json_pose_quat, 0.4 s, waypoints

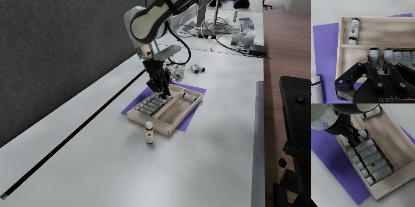R 609 -12 32, -44 9 -89, 21 98 0, 28. Camera 371 687 478, 31 -77 -55, -93 -37 0
{"arm": {"position": [0.609, -0.012, 0.032], "rotation": [0.229, -0.102, -0.968, -0.024], "gripper": 0.028}}

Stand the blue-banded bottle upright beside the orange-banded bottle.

{"arm": {"position": [0.622, -0.014, 0.033], "rotation": [0.279, -0.099, -0.955, -0.030], "gripper": 0.029}}
